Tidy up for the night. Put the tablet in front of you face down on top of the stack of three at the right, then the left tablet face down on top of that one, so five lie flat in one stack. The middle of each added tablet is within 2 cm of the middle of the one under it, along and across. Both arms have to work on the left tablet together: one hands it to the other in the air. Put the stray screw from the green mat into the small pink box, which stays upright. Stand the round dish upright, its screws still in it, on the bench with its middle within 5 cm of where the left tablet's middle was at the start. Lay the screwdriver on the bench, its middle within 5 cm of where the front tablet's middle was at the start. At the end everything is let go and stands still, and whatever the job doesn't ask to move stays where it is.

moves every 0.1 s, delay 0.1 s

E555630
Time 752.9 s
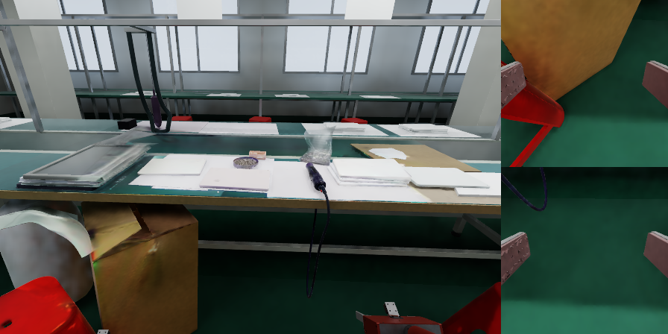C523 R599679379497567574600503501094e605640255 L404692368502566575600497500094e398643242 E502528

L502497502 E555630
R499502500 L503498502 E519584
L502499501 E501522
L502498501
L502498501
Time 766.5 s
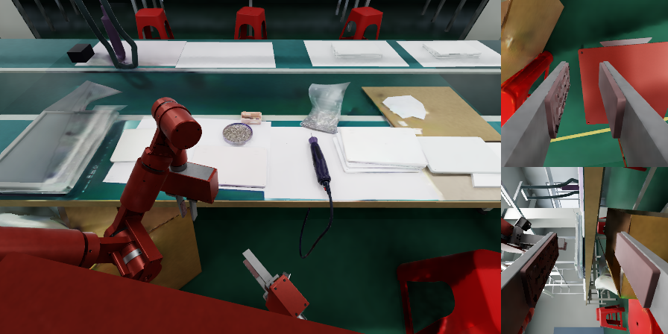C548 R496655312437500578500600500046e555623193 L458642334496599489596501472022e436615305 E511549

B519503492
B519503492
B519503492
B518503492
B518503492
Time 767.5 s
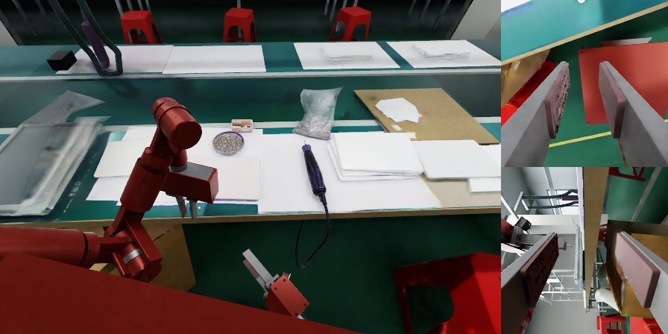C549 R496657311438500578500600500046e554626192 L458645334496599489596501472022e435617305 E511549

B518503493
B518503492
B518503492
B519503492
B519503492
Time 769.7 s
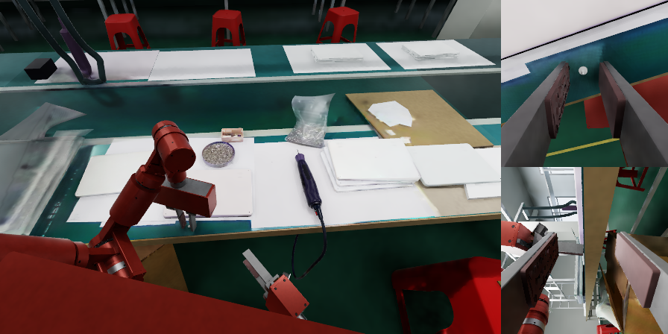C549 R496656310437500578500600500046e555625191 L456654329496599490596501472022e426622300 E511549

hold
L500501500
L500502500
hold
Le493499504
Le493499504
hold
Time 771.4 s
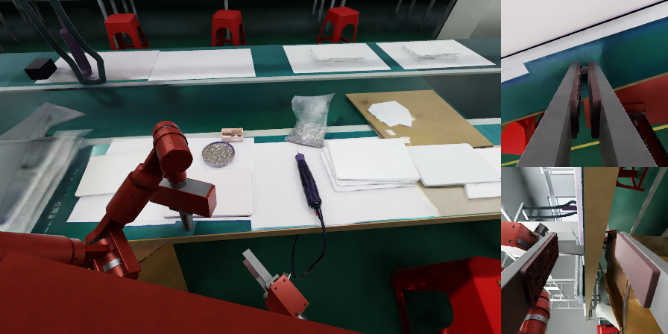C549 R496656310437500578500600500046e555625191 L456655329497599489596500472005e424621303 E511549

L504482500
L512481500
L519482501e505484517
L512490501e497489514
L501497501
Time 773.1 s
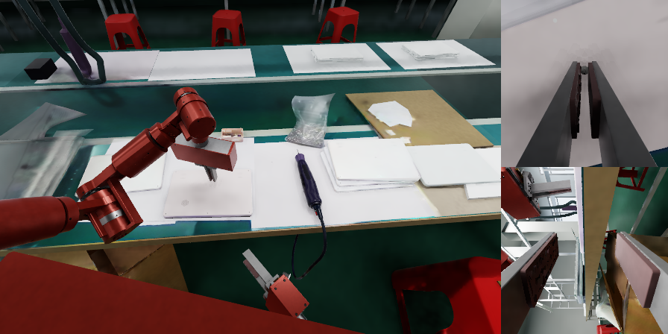C549 R496656310437500578500600500046e555625191 L472647373505598520596500472005e421602322 E511549

L512498560512500496496
L512498560512499497496
L514497560512500497496
L514497560512500497496
L513497560512499496496
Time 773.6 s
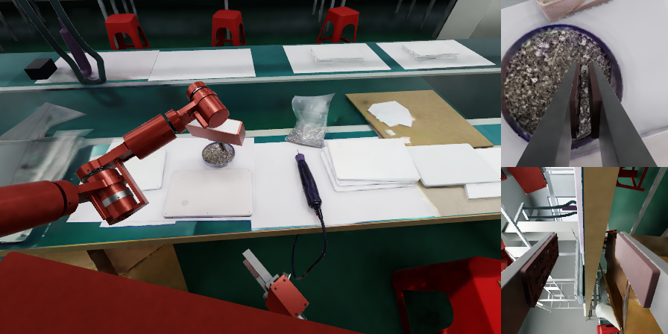C549 R496656310437500578500600500046e555625191 L479647406511590542596501473005e425593326 E511549

L510496547510500497496
L507497534507500498496
L504498517503500499496
L502498504
hold
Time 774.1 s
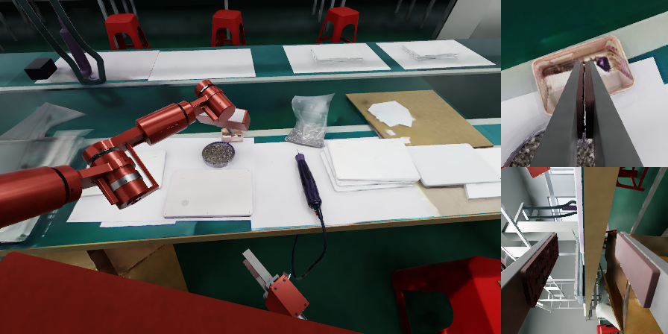C549 R496656310437500578500600500046e555625191 L482646422514585551596501473000e431585328 E511549

hold
hold
L500504502500498500500
L501509504500497500500
L501510505501497499500
L501510505501496499500
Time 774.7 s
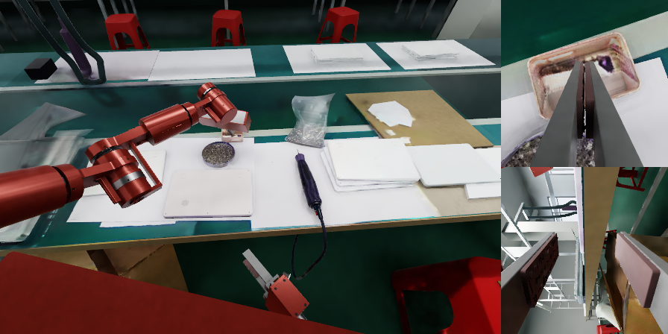C549 R496656310437500578500600500046e555625191 L482649423513584552597500476000e433583328 E511549

L500506502500498500520
L502500500500500500520
L500499501500500500509
hold
hold
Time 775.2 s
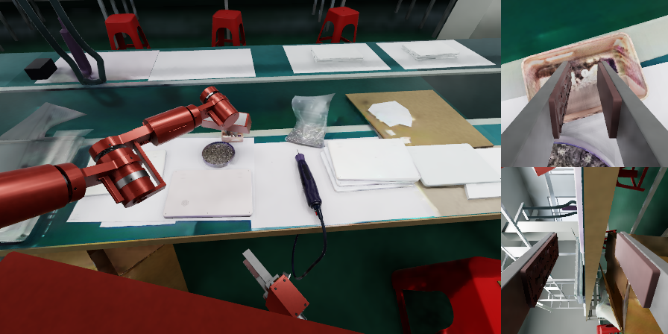C549 R496656310437500578500600500046e555625191 L482651424511584552598500478019e435582328 E511549

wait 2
L500492500
L499485499
L486483497498498500500
L474484495496497500500
L457493493494496501540
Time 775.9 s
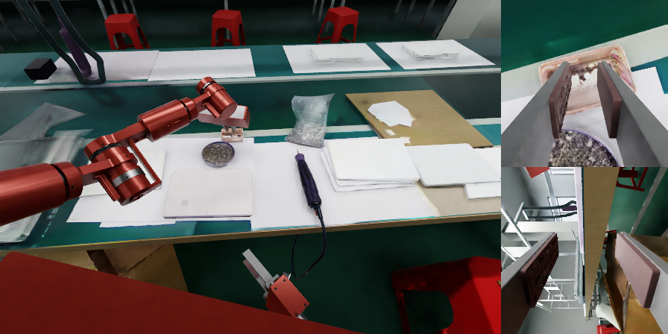C549 R496656310437500578500600500046e555625191 L478643423511585551598499480019e429583329 E511549

L444501490492494501540
L439504489491493500540
L441504488491494500538
L440504488491494501522
L440503489492493501505
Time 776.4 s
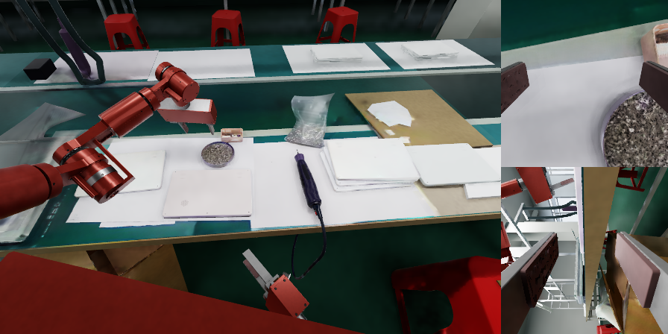C549 R496656310437500578500600500046e555625191 L447644417505593537600498491093e411587331 E511549

L441503489492493500500
L440503489491493500500
L441502488491494500500
L440502488492494501500
L441502489492493501500
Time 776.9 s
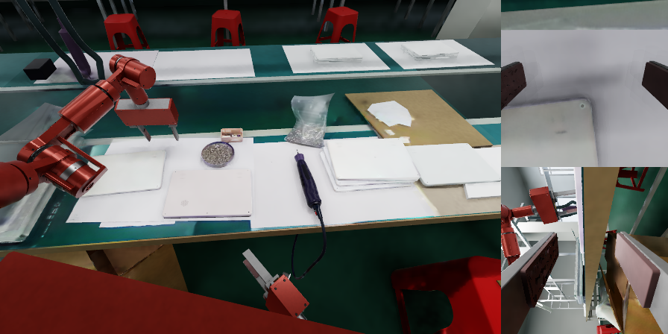C549 R496656310437500578500600500046e555625191 L415646410500598522600499504093e396585331 E511549

L441502489491493500500
L451505490493495500500
L461508493495496500500
L479511496497497500500
L494511499
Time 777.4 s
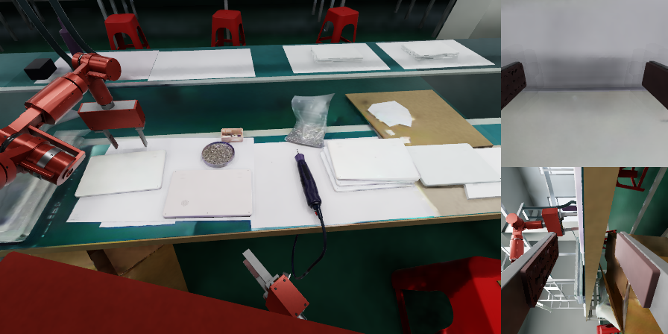C549 R496656310437500578500600500046e555625191 L391650406498600510599501513093e388580332 E511549

L499506500
hold
hold
hold
L500504499
L500508499
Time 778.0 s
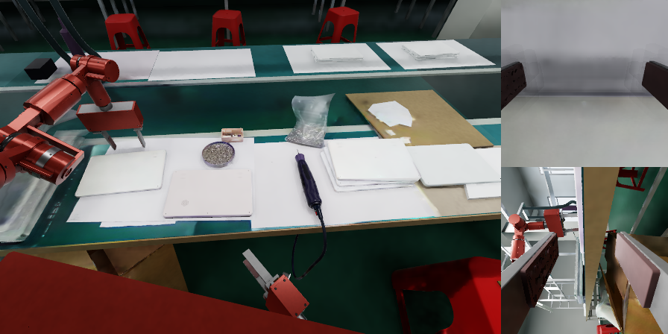C549 R496656310437500578500600500046e555625191 L391652406498599510599500513093e388580332 E511549

L501509499499501500500
L501509499
L501504500
hold
hold
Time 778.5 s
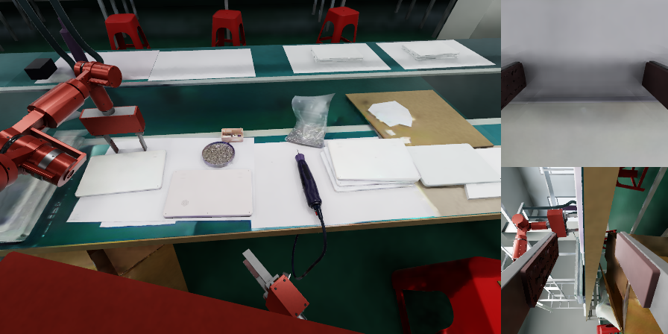C549 R496656310437500578500600500046e555625191 L391655406498600509599500512093e388581332 E511549

hold
L501500497499500500500
L501500493498500500500
L503500486496502499500
L505500481494504499500
L505500474493504500500
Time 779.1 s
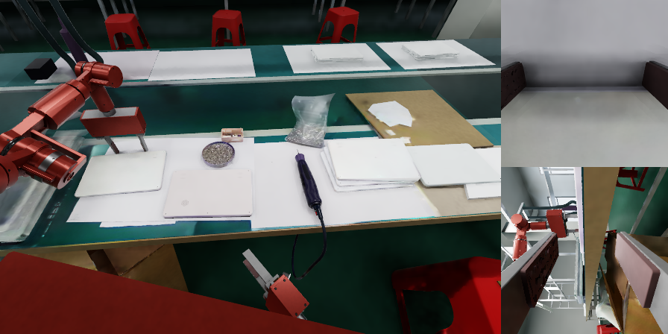C549 R496656310437500578500600500046e555625191 L393655401500600505600500509093e387584330 E511549

L505500467492503500500
L504501464495502499500
L502501461
L500502460
L501501461
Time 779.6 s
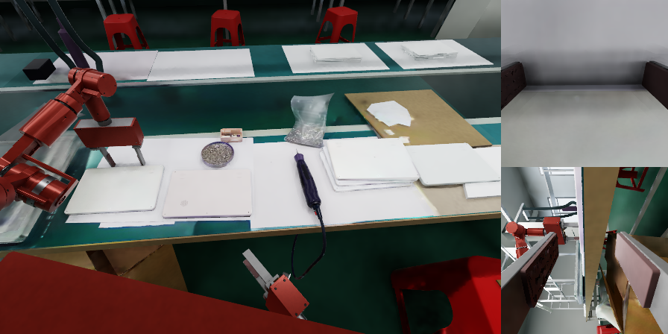C549 R496656310437500578500600500046e555625191 L395654382500600498600500506093e380596322 E511549

L501502461
L502501460
L502501461e496523478
L501502462e498521479
L502501467
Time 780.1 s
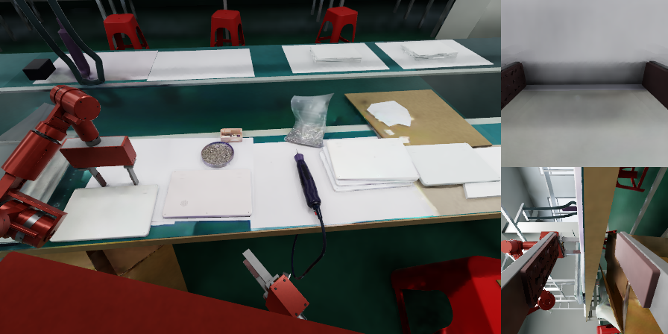C549 R496656310437500578500600500046e555625191 L396654362500600498600500506093e374608310 E511549

L502500471
L501500479
L500501485
L500501492
L500500497
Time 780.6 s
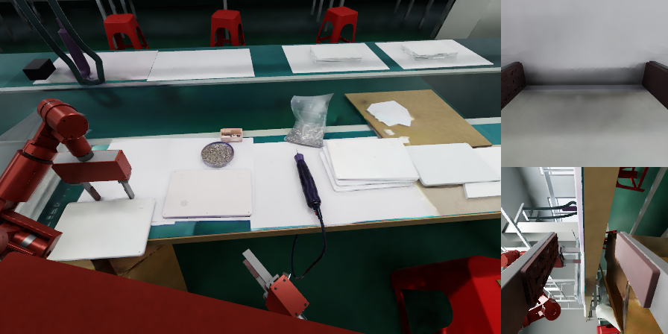C549 R496656310437500578500600500046e555625191 L396654353500600498600500507093e373614304 E511549

hold
hold
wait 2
L500493502
L501486504
L512484514502502500500
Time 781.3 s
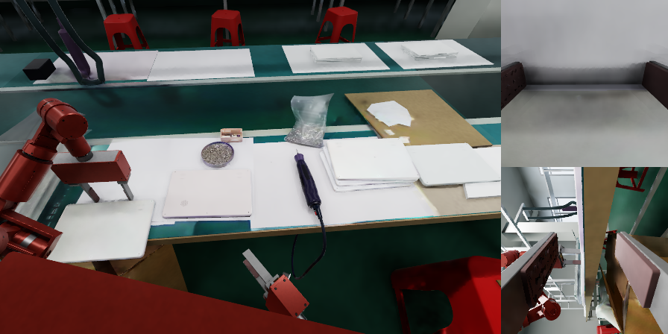C549 R496656310437500578500600500046e555625191 L396652352500600496600500506093e375613306 E511549

L523484524505503500500
L537489534508505499460
L546494540510507499460
L550496541511507499460
L550496541511507499462
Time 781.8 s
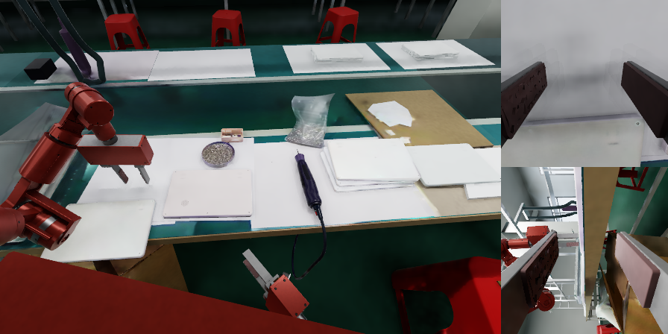C549 R496656310437500578500600500046e555625191 L417648369501599510600499496046e385608315 E511549

L550495541511508499476
L551495542511508499492
L550495542511507499500
L550495541511507499500
L547497538510507499500e532491508
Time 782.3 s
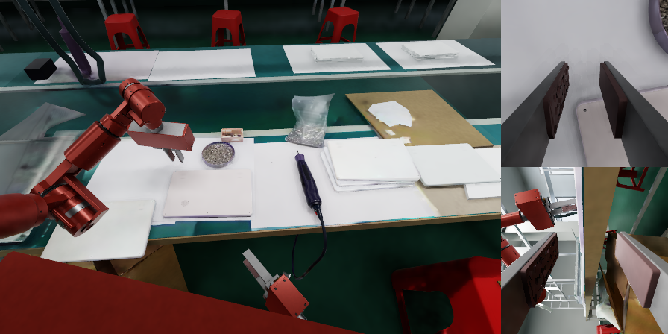C549 R496656310437500578500600500046e555625191 L444647392506595530598499482023e400604322 E511549

L544499536509506499500
L529503523506504499500
L515506511504502500500
L505504505
hold
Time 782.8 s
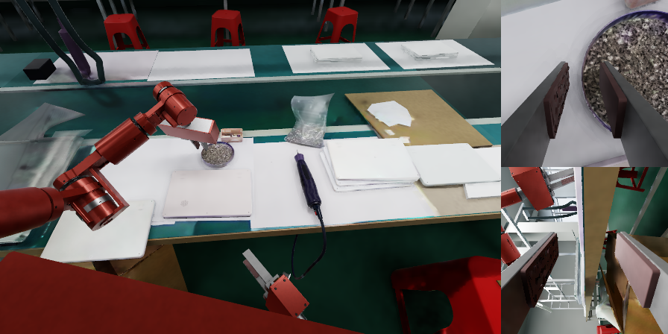C549 R496656310437500578500600500046e555625191 L457648403509592539597501476023e410601324 E511549

hold
hold
L500504500
L500509500
L500509500
L500508500
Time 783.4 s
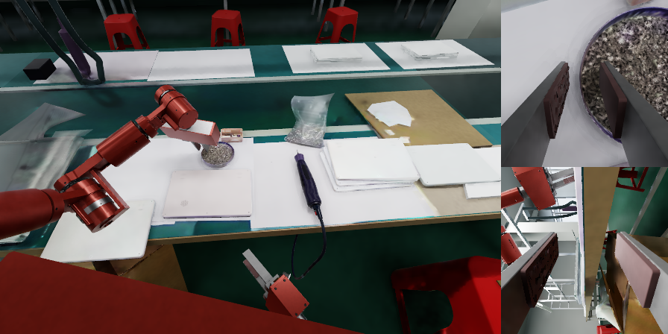C549 R496656310437500578500600500046e555625191 L457651403509592539597501475023e410602324 E511549

L500505500500500500477
L500501500500500499477
L499500500500500500493
hold
hold
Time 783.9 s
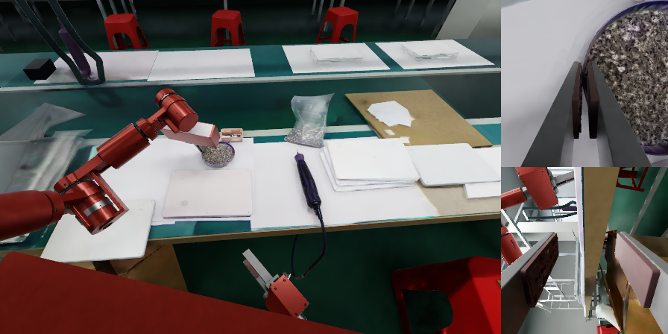C549 R496656310437500578500600500046e555625191 L457652403509591539597501475003e410602324 E511549

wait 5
L500490500
L500481501
L500480500
L501478501
L500488501
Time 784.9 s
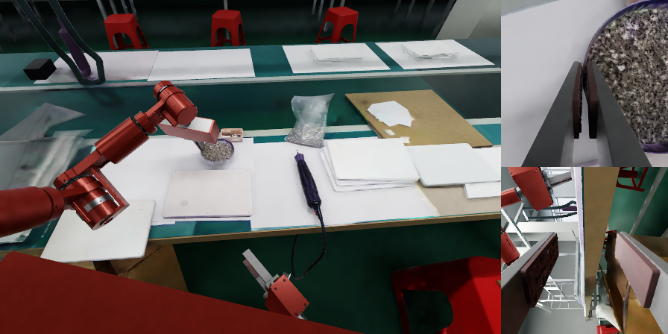C549 R496656310437500578500600500046e555625191 L457645402509592538597501475003e410600325 E511549

L500496501
hold
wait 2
L489500497
L478500494
L464501491
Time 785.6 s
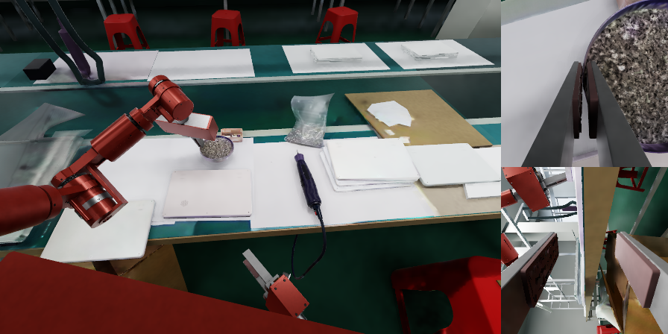C549 R496656310437500578500600500046e555625191 L453644401509592539597501475003e405601324 E511549

L455502489
L450503488
L450503487
L450502487
L449502487
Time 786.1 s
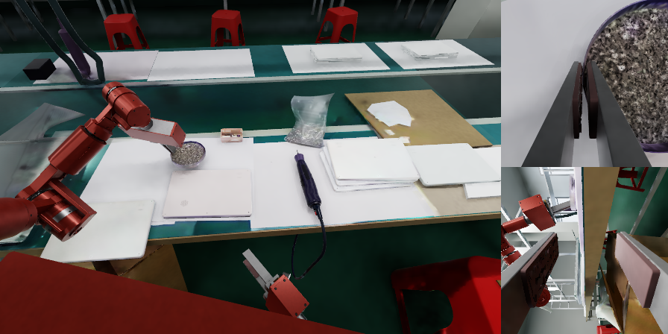C549 R496656310437500578500600500046e555625191 L428645394509592538597501475003e387606317 E511549

L450502487
L450503487
L451503487
L450502487
L450503487e473502477
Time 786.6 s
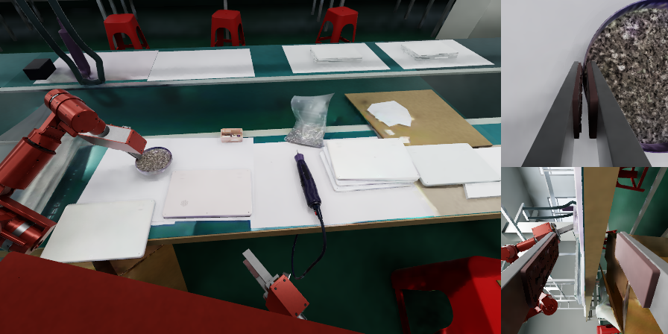C549 R496656310437500578500600500046e555625191 L401645388510592538597501475003e368608307 E511549

L451503487e476501476
L463505489
L473507492
L486511496
L496513499
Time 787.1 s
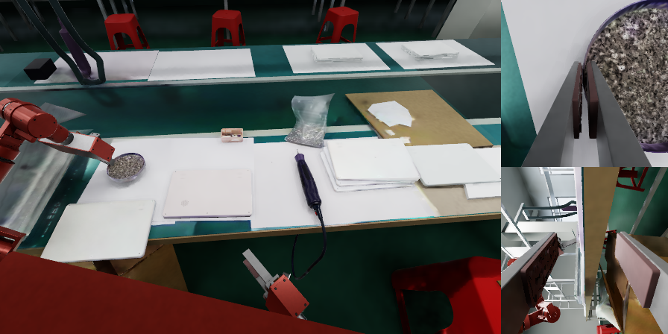C549 R496656310437500578500600500046e555625191 L383649383509592538597501475003e358608298 E511549

L499510500
L500507500
L500504500500500500518
L500502500500500500518
L500500500500500500507
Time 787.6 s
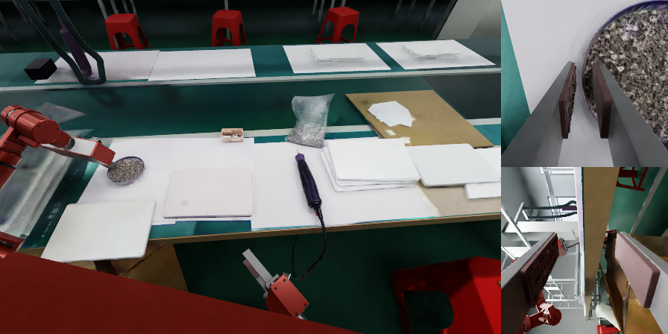C549 R496656310437500578500600500046e555625191 L383651384509592539597501475020e358609296 E511549

hold
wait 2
L500491500
L500483500
L513480500499499500500
L524479501497498500500
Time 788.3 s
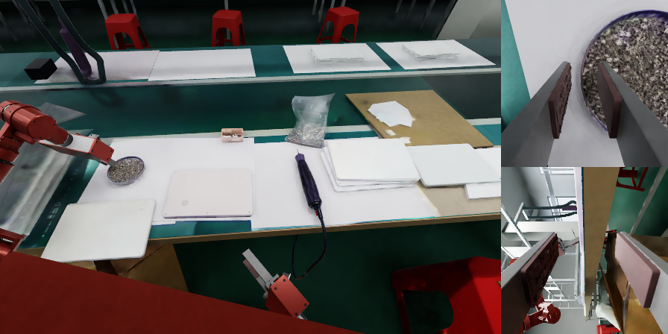C549 R496656310437500578500600500046e555625191 L384646384509592538597501477020e361608300 E511549

L543489502495497500540
L557498502495496501540
L564500503495496501540
L563501503494495501538
L565501502494496500522
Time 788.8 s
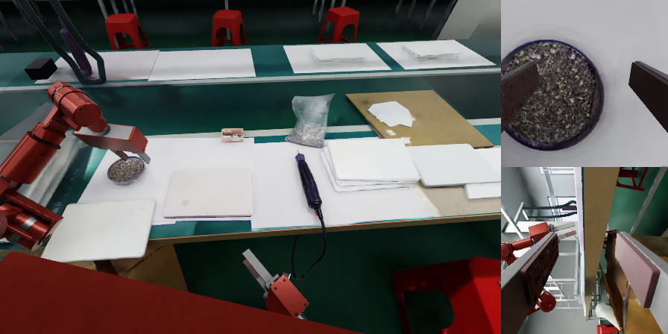C549 R496656310437500578500600500046e555625191 L414645384505596528599500485089e380606314 E511549

L566501502494496500505
L565501502493495501500
L565501502493495501500
L564501502494496500500
L565500502494496500500
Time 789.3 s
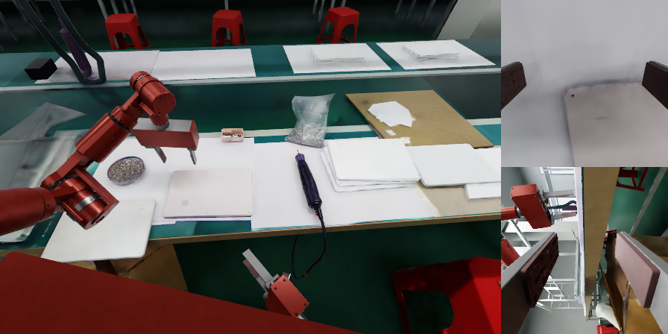C549 R496656310437500578500600500046e555625191 L448647385501599516600500495093e408599325 E511549

L557504502495496501500e553475506
L547507502496497500500
L529508500
L511510500
L502507500
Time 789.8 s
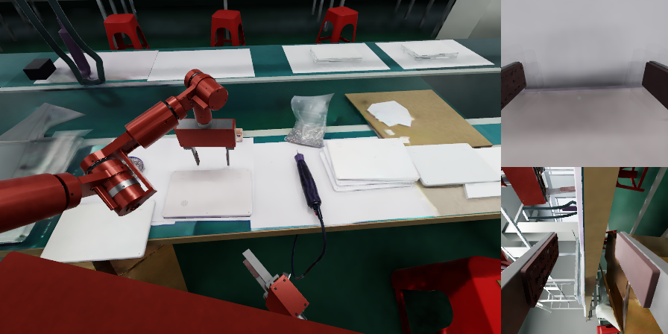C549 R496656310437500578500600500046e555625191 L468650385500600510600500499093e428590327 E511549

hold
hold
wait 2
L500504500500499501500
L499508500
L499510499500499500500
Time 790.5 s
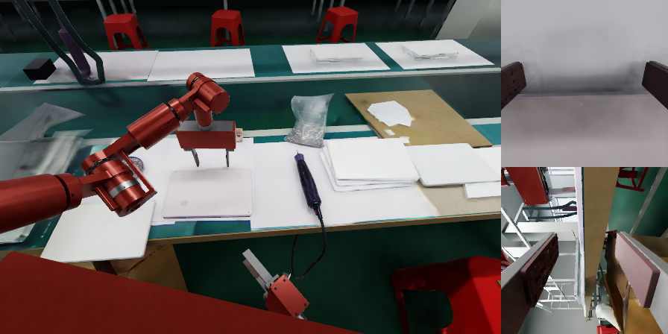C549 R496656310437500578500600500046e555625191 L468652385499599510600501500093e428591327 E511549

L498510499500498500500
L499506499
Le496497503
Le496497503
hold
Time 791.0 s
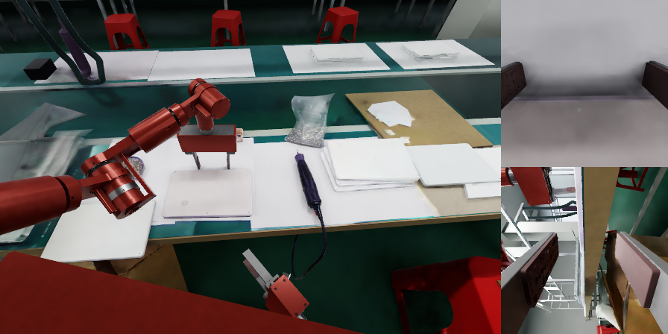C549 R496656310437500578500600500046e555625191 L468655385499599510600500502093e427592326 E511549

hold
hold
L500500496498500500500
L500499493497500500500
L499499487495498499500
Re510505499 L499500481494496499500
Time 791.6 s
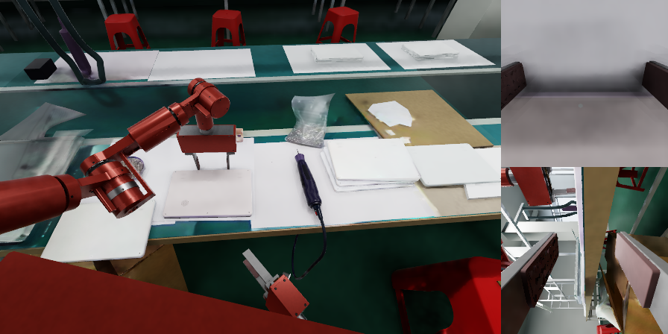C549 R496656310437500578500600500046e555625191 L468655383499600506600500503093e427592326 E511549

R496499502500500500490e510506502 L502500474493497500500
R492499504500500500490 L504500468492498500500
R488498509 L506500467495499500500e493513495
R484496512 L506501466e490518493
R483495512e498503512 L504501469
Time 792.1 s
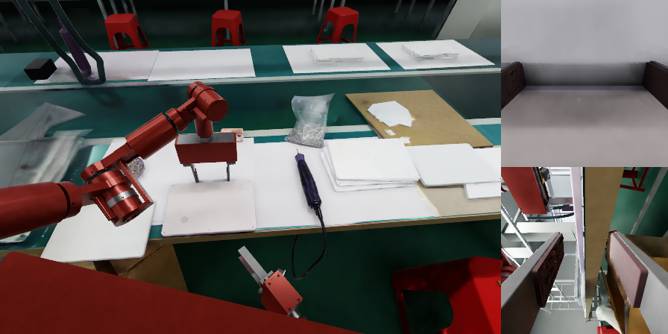C549 R492655314438500578499600500037e555626194 L469655367499600497600501507093e426597324 E511549

R483496512e500504513 L505500474
R487497510 L503501481
R490498507 L503500486
R495499503 L501500493
L500500498e496499502
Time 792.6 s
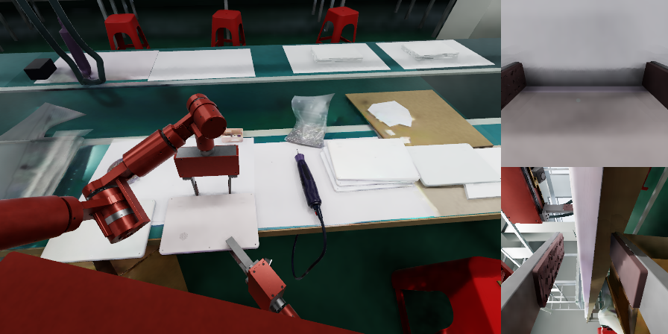C549 R485654318437499578499600500037e553627199 L471655357499600497600501507093e424603320 E511549

Le496498503
hold
hold
hold
hold
